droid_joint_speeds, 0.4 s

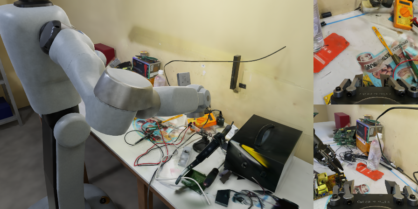R joints -101 8 41 106 56 5 -46, 396 -238 214, 39 83 -41, 91 -42 0, 60. L joints 7 -40 70 -126 -99 11 -49, 385 -8 89, 50 -44 -74, -50 -85 17, 34. Camera -217 -922 684, 54 68 -49, 78 -62 0

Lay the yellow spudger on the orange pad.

[0.00, 0.00, 0.00, 0.00, 0.00, 0.00, 0.00, 0.41, 0.30, -0.56, -0.13, 0.17, 0.00, -0.44, -0.65, 0.71]
